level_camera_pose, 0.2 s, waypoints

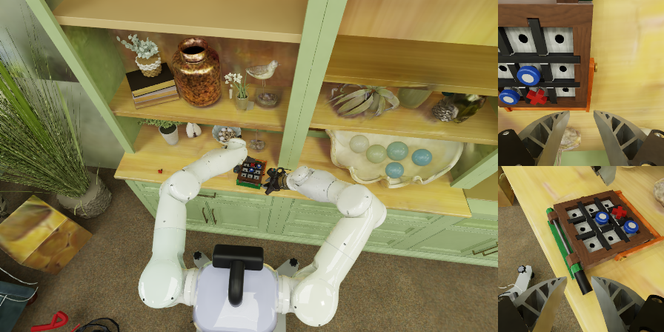R 89 1143 632, -52 76 39, 60 0 80, 24. L -27 1144 763, 10 90 43, -98 0 21, 24. Camera 1222, 1 84 54, 100 -1 0
R522786408448576539560500580024 L493786441510590543402500521024

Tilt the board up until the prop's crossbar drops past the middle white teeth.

R523786408449577538560500580024 L494790442510590543402500521024
